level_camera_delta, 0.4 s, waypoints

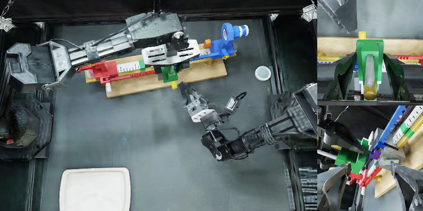R 82 738 265, -42 3 91, 39 91 15, 64. L 29 716 308, -2 100 -2, -97 -3 -23, 44. Camera 885, 0 96 27, 100 0 0

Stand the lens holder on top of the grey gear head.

R496495495500498503501 L499512508502504499456
